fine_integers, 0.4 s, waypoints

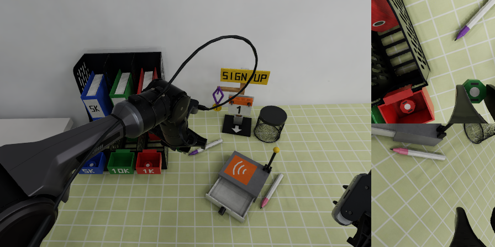R 194 -281 162, 64 4 -76, 63 -59 51, 32. L 350 60 134, 22 -4 -98, -34 -94 -4, 23. Camera 23 24 591, 67 4 -74, 0 -100 -5
19438,-28068,16167,24073,12498,9063,3174,34964,5989,13361,30688,-5510,3499,2327

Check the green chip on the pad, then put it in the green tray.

19428,-28066,16171,24079,12498,9065,3064,33756,20749,14295,31900,-681,1770,1566
